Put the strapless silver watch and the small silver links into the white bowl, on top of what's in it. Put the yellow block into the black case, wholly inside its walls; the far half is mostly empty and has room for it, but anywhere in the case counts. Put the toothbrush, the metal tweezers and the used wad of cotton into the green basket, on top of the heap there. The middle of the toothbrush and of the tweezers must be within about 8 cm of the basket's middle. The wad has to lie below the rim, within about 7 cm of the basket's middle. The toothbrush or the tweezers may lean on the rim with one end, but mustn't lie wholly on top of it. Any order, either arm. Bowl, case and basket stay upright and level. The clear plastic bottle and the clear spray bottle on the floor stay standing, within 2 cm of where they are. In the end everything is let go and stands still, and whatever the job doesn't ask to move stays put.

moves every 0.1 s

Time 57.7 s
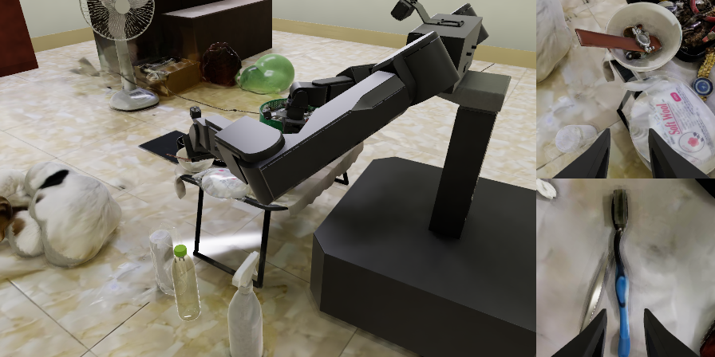C531 R515653562483598497490502599031e587606608 L451635506473577559591501541032e497579411

L504501493
R497497503 L503501493
R497498503 L503502493
R497498503 L503502492
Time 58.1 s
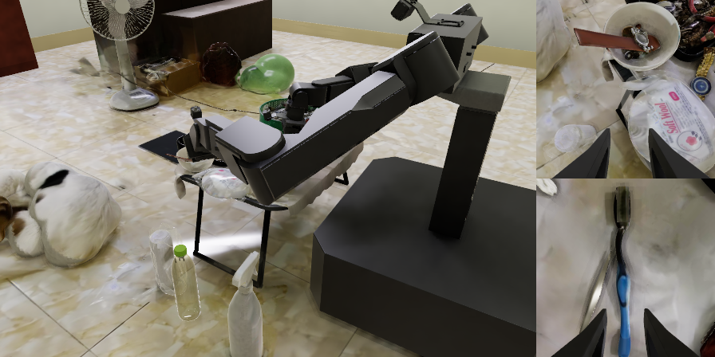C531 R515653562483598497489501599031e587605608 L451635506474577559591500540032e497579410

R498498502 L502501494
L501500498
hold
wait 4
R501510499
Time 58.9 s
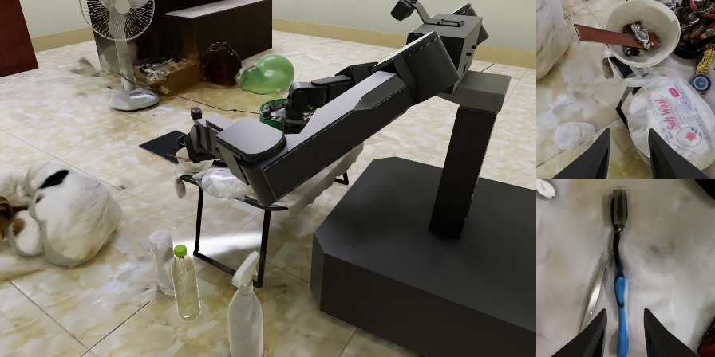C531 R514653563482598498490501599031e586604608 L452635505474577558591500541032e498579409

R502520497
R505529497500499498500e497500498
R508536493500498496500e496501497
R508527497501499496500
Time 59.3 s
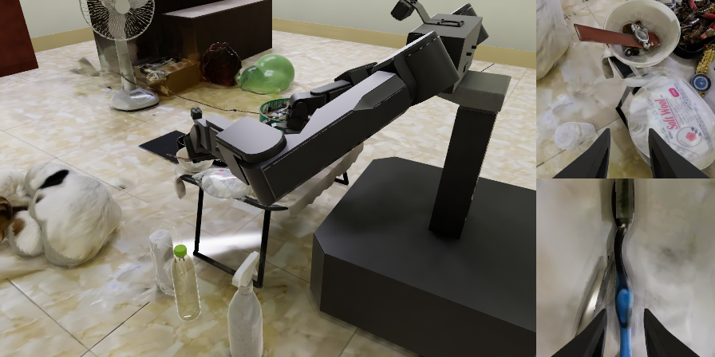C531 R515662562483598498489500599031e586605607 L452635505474577558591500541032e498579409

R501514500
R502509497
R503507496e495494501
R504506495499499499470e495494501
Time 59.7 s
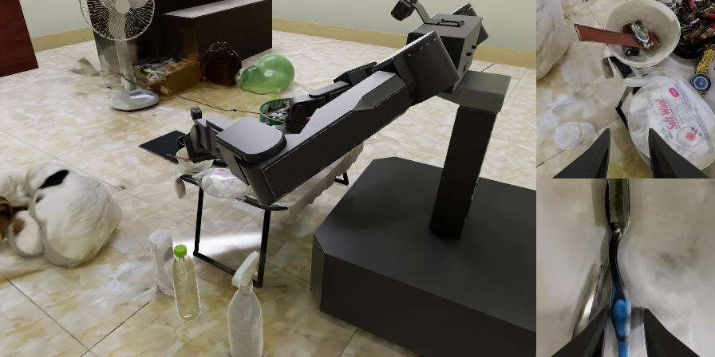C531 R514664562482598498490500599024e585604607 L452635505474577558591500541032e498579409

R504503498501498498470
R504504498500499499484
R504504498500499499487
R504504498500500499487
R503503498500500499487
R503502498
R502502499
R502502499
R502502499
R502502499
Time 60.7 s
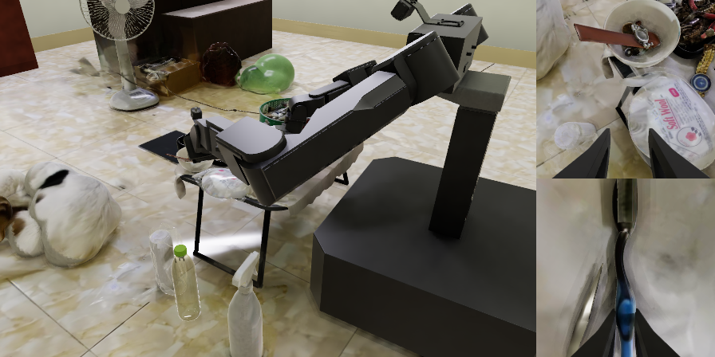C531 R514664562482598498489500599015e584603608 L452635505474577558591500541032e498579409

R502502499
R502502499
R502502499
R502502499
R502502499
R502502499
R502502499
R502502499
R502491498
R502480498
R498458497499498501490
R492437499499498504490e489460515
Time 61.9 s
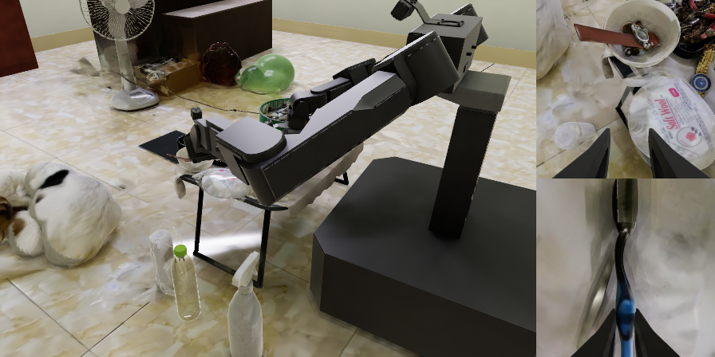C531 R518658560488599497488502599015e584599609 L452635505474577558591500541032e498579409

R489427515500497506490e495447523
R493430528502494505490
R501458549501496504490
R503478562500496504490
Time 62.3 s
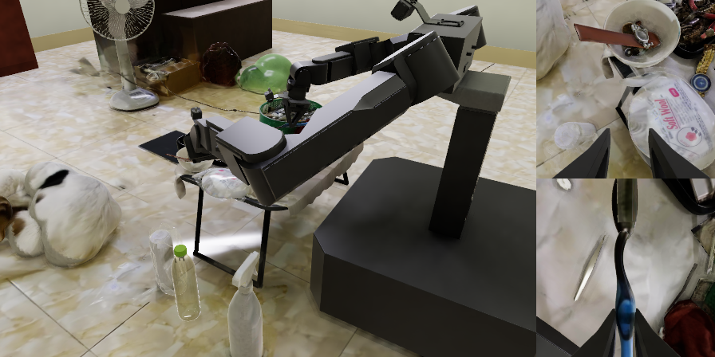C531 R518639570486599496476501597015e587583618 L452635505474577558591500541032e498579409

R506489572500498502490e540466526
R501488576501499503490e534464521
R500486579503498503490
R503492575501499502490
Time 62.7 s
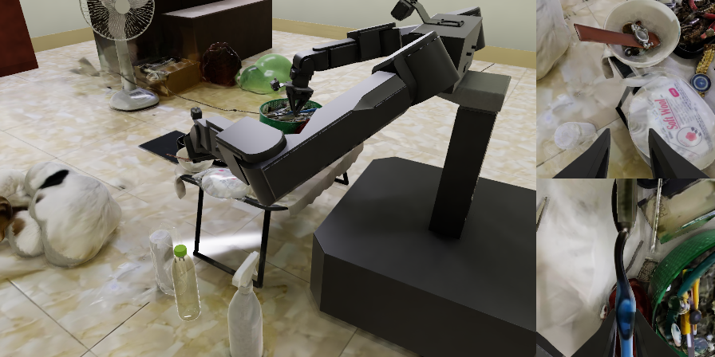C531 R521638592485599493467502594014e599573626 L452635505474577558591500541032e498579409

R504494576501499502490
R503490577501499502490
R502500573502501502490
R502511568501502502490
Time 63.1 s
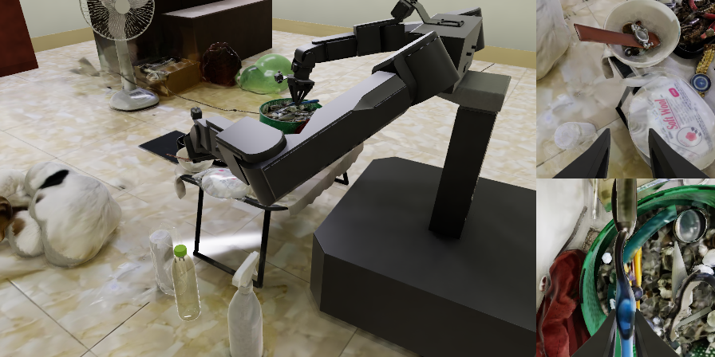C531 R524639617485598491459502591014e606569628 L452635505474577558591500541032e498579409

R503526546502501501490
R500534528502503501490
R498534504
R496530497
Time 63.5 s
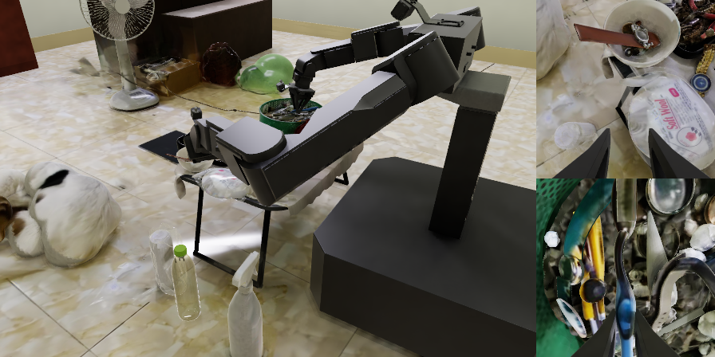C531 R526653629485599492459501591014e603573627 L452635505474577558591500541032e498579409

R495515500
R497508504
R497503503500501501514
R497501501500500501514
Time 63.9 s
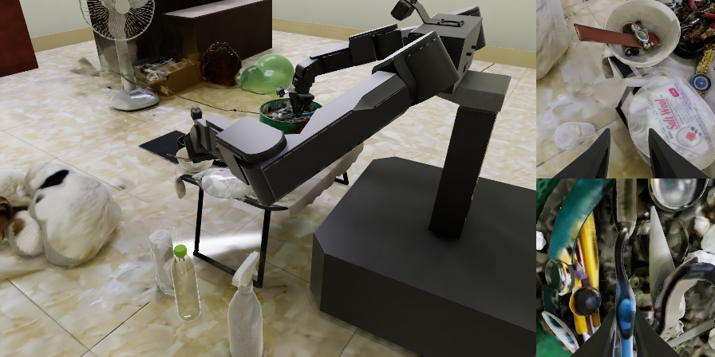C531 R526657630485599493460501592015e602575626 L452635505474577558591500541032e498579409

R495499499500500501512
R496498500
R495498499
R496498500
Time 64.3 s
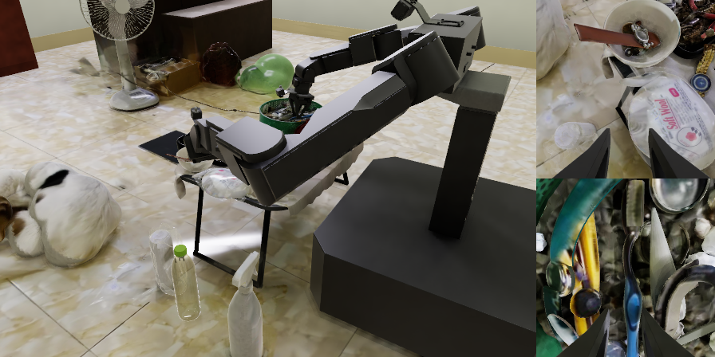C531 R526657630485599493459501591027e602575626 L452635505474577558591500541032e498579409

R496498500
R497499500
R498498500
hold
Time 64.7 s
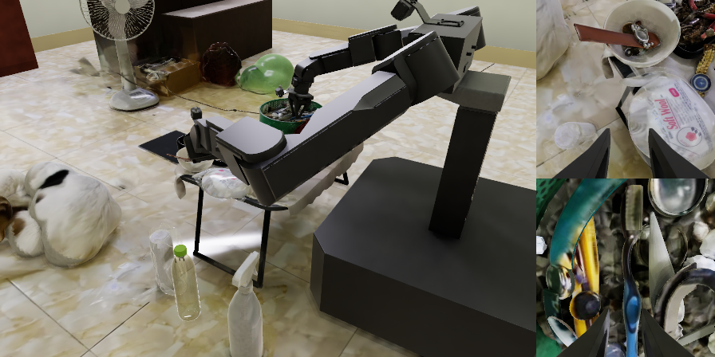C531 R525657630484598493460500591027e601576626 L452635505474577558591500541032e498579409

hold
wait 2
R500488499
R500476497
R496461480499503502500
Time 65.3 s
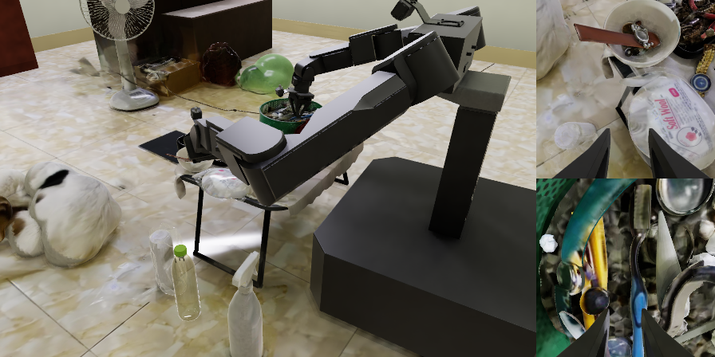C531 R526655628487599493460502591027e602575626 L452635505474577558591500541032e498579409

R494448471500507502500
R491460448500507503500
R489480434500509503500
R494494424499509500500
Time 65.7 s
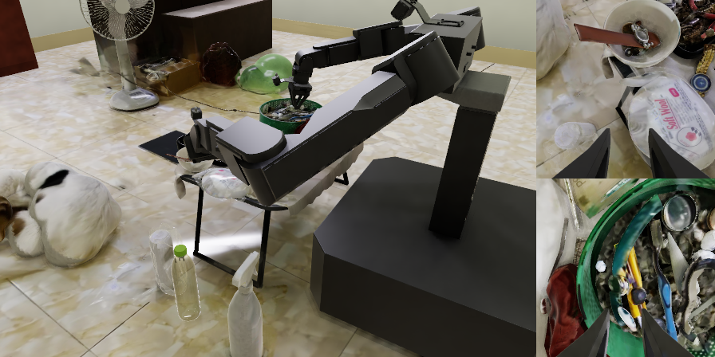C531 R523642613485599500484498599027e604573627 L452635505474577558591500541032e498579409

R496501420497509499500
R495501420497509499500
R495499426499511500500
R494500427499512500500
